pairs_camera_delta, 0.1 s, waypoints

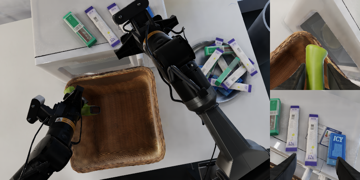R 8 -156 589, -26 -44 86, 86 -51 0, 61. L -178 23 662, -1 -50 86, 47 -77 -44, 31. Camera 889, -10 -21 -97

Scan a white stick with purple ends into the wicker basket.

R: position x=-7 y=-4 z=+7 rotation rx=-0.3 ry=+0.2 rz=-0.1 grip=-1 | L: position x=+1 y=+0 z=+1 rotation rx=-0.2 ry=-0.1 rz=+0.3 grip=-31
